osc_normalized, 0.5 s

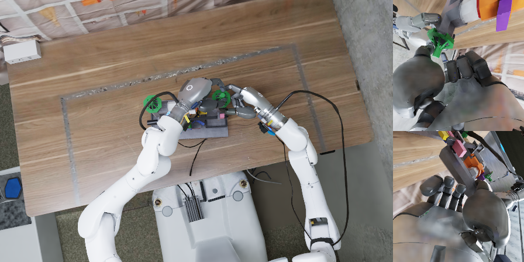R 553 -124 265, 13 94 -32, -99 14 1, 38, tips -51 -135 240, -50 -186 240, -11 -127 172, 11 -127 167, 23 -134 139. L 559 -126 331, -7 -58 -81, 99 -11 -1, 21, tips -70 149 218, -69 179 220, -32 148 127, -13 151 125, 2 166 111. Camera 290 20 1384, 16 -3 -99, -21 -98 0

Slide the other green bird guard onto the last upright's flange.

[0.024, -0.009, -0.006, 0.012, 0.005, -0.002, -0.13, -0.016, 0.027, 0.004, -0.010, -0.022, 0.003, 0.000, 0.000, 0.000, 0.000, 0.000, 0.000, 0.000, 0.000, 0.000, 0.001, 0.002, 0.002, 0.001, 0.007, 0.005, 0.29, -0.021, -0.033, 0.008, -0.018, 0.044, 0.008, 0.000, 0.000, 0.000, 0.000, 0.000, 0.000, 0.000, 0.000, 0.000]
